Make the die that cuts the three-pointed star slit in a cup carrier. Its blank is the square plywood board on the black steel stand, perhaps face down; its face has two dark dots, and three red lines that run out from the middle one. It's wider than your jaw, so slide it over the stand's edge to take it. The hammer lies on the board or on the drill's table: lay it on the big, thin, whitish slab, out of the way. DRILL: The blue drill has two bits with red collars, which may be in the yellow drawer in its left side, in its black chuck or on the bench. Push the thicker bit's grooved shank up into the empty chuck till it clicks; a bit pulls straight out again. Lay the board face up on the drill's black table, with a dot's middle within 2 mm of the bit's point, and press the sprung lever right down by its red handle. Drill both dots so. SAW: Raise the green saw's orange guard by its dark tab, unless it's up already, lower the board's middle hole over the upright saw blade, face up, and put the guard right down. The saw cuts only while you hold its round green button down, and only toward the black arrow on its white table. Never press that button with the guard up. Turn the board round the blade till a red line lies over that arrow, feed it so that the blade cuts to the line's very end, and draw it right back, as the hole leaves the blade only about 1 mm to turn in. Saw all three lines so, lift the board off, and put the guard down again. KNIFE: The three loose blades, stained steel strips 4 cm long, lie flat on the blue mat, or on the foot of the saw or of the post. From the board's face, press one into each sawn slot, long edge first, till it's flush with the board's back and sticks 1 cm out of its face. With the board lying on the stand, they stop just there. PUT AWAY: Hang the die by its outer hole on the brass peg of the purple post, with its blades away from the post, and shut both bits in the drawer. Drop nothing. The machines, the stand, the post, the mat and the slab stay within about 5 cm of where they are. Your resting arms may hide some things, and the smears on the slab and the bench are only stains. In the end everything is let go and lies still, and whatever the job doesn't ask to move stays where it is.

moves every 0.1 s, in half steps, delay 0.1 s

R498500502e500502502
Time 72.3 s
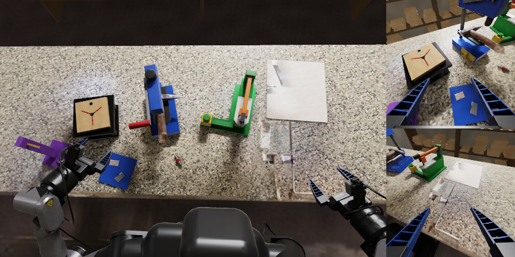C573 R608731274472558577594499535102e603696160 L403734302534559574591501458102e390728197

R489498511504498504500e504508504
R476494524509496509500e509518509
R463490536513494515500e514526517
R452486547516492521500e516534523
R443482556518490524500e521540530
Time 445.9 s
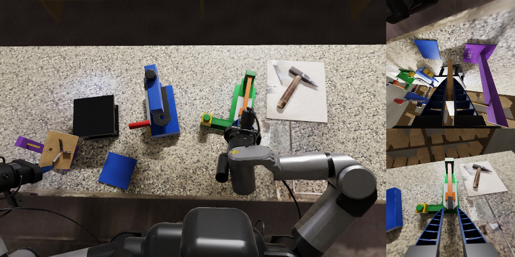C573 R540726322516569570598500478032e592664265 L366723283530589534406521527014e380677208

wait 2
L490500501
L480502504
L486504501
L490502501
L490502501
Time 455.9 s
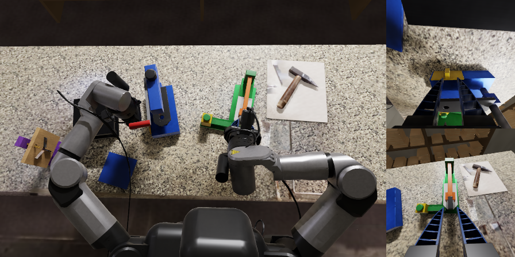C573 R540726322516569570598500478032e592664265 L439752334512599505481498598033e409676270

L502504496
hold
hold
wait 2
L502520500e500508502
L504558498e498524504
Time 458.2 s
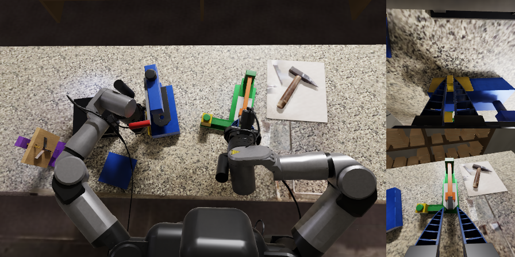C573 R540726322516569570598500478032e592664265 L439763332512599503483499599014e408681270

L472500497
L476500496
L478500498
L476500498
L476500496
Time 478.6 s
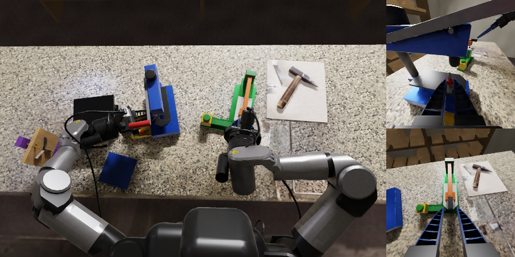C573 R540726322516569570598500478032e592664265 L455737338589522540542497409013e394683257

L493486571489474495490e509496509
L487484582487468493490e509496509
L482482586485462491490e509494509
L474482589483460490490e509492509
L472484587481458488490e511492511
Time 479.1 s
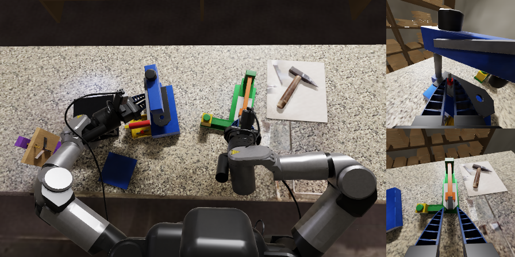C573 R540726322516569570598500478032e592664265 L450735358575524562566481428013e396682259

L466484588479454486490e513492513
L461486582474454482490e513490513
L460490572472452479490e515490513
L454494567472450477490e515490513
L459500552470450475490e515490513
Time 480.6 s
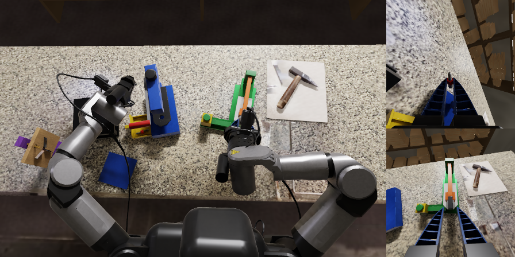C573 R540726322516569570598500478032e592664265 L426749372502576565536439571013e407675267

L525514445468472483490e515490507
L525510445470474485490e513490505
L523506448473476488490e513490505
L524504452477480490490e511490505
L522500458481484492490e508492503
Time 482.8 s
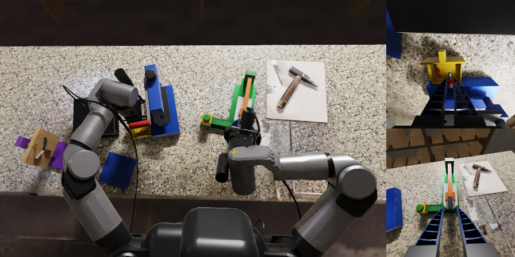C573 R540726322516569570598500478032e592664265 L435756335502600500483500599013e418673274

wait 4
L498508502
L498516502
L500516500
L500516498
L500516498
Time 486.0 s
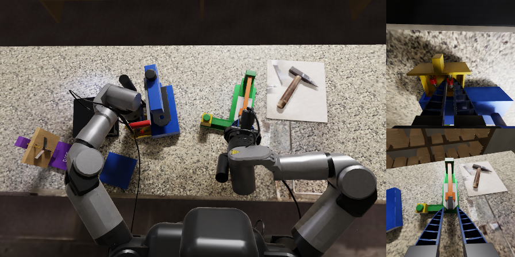C573 R540726322516569570598500478032e592664265 L435766336501600500483500599013e418678275

L500500500500500500511
L500500500500500500509
hold
L500490500
L500478500
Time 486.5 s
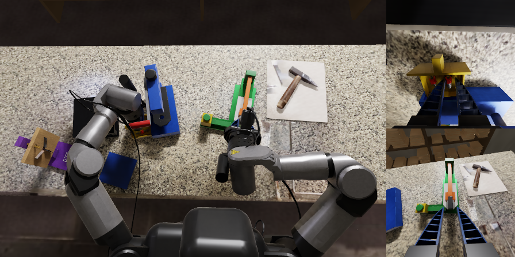C573 R540726322516569570598500478032e592664265 L435766335501600500483500599023e418678275

L500470502
L502468502
L502468502
L504468504
L504468504
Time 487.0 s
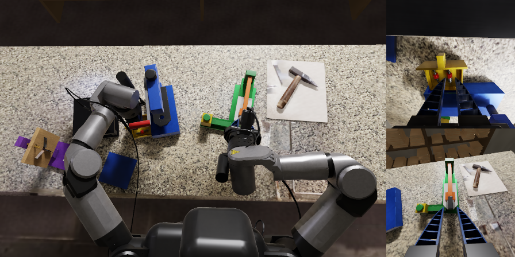C573 R540726322516569570598500478032e592664265 L434760335501600500483500599023e418675274

L502468502
L502480502
L502490502
L504496502
L504496502
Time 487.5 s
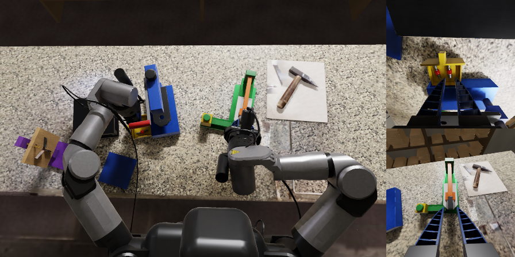C573 R540726322516569570598500478032e592664265 L434756335501600500483500598023e417673274

L504496502
L504496500
L504496500
L504498502
L502498502
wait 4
L490492497500500496500e491498495
L465484489497498494500e475494486
L455482486497496494500e472494482
L475492492e483496490
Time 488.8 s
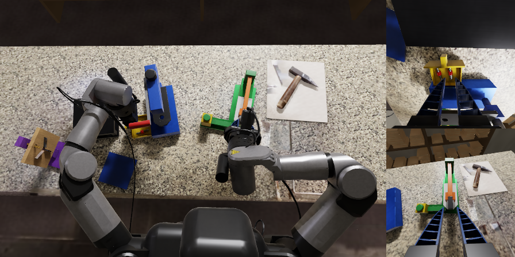C573 R540726322516569570598500478032e592664265 L430753334505600499482501598023e415673272

L494498497
hold
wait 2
L483502492500500496500e483502490
L453506474499502488500e455506472
L443508469499500484500e447508467
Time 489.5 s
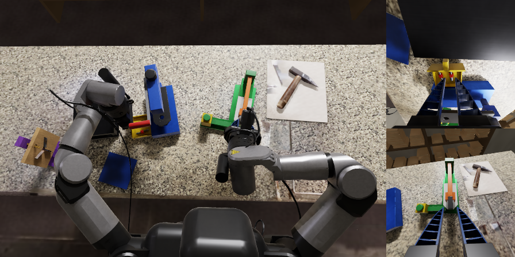C573 R540726322516569570598500478032e592664265 L425753332509600499484502599023e412673270

L466506481499498492500e470506481
L493502495
hold
hold
hold
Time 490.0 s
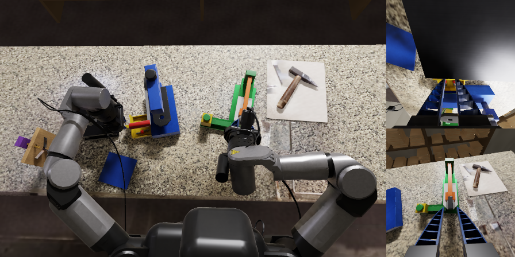C573 R540726322516569570598500478032e592664265 L421753329512599499483503598023e406674267

L500512500500500500506
L502520500500500500506
L502526498
L504526498
L502526498
L502526498
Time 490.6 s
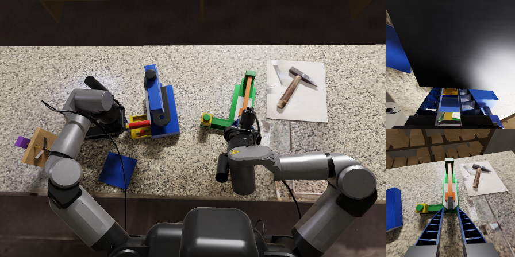C573 R540726322516569570598500478032e592664265 L422758329513599499483503598029e406675267

L502520500
L504516500
L508510501
L510506501
L518504502
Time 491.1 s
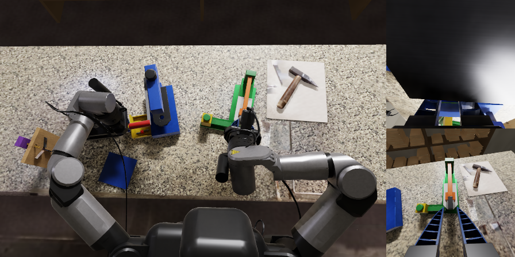C573 R540726322516569570598500478032e592664265 L423762329513599499483503598029e407677268

L524502504
L520500504
L521498506
L527498506
L521498506
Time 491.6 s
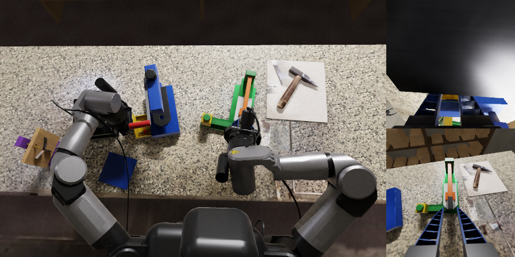C573 R540726322516569570598500478032e592664265 L427763330512599498482504598029e408677269

L520496504
L527496506
L523498506
L523498506
L527498508
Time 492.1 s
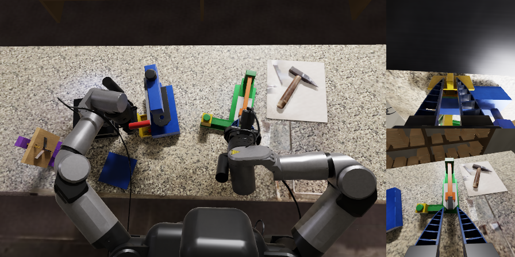C573 R540726322516569570598500478032e592664265 L432763330512599498483504598029e411677271

L521496506
L521496506
L527496508
L523498506
L523498506
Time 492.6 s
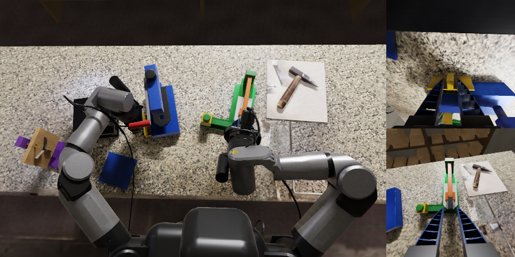C573 R540726322516569570598500478032e592664265 L438763331512599498483504598029e413677272

L527496508
L523496506
L521496506
L527496508
L523496506
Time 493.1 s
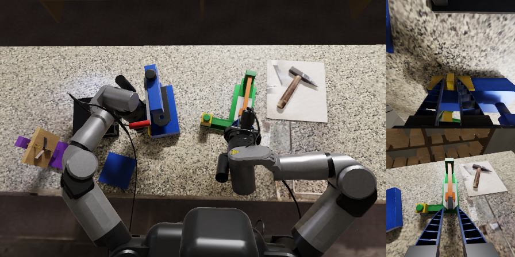C573 R540726322516569570598500478032e592664265 L442763332512599498483504598029e415677273

L504496504
L498498500
L494496499
L490494499
L490490499
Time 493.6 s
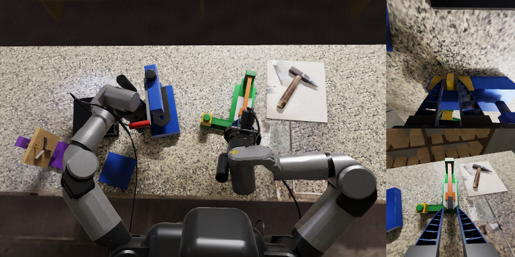C573 R540726322516569570598500478032e592664265 L442762332512599499483504598029e415676273

L492486499
L492478501
L492472501
L492470501
L492470501
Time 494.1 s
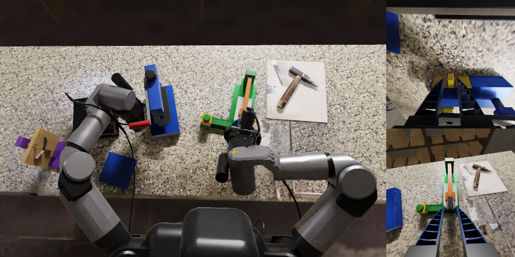C573 R540726322516569570598500478032e592664265 L440758332512599498483504598029e414675272

L492470501
L492470501
L492470501
L492470501
L496480502
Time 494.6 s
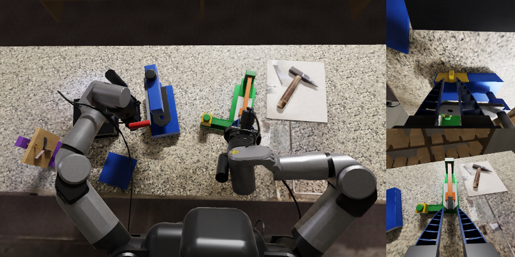C573 R540726322516569570598500478032e592664265 L437751331512599498483504598029e413672271

L500490504
L502496502
hold
hold
hold
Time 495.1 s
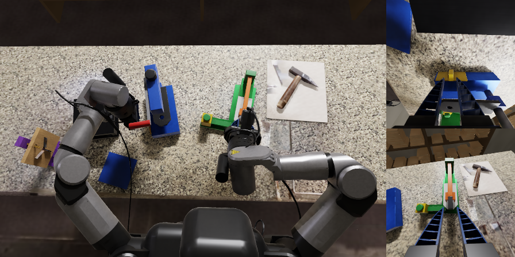C573 R540726322516569570598500478032e592664265 L437750331512599499483504598029e413672270

hold
hold
hold
hold
hold
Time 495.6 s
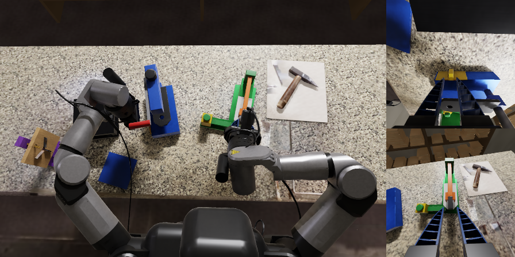C573 R540726322516569570598500478032e592664265 L437750332512599499483503598029e413671270

hold
hold
hold
hold
hold
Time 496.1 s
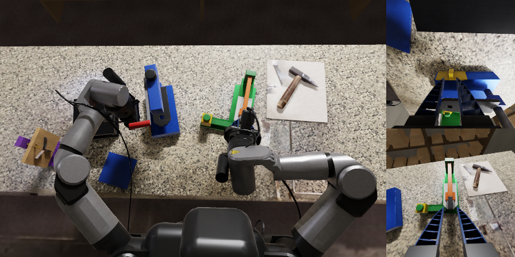C573 R540726322516569570598500478032e592664265 L437750332512599499483503598029e413671270

done
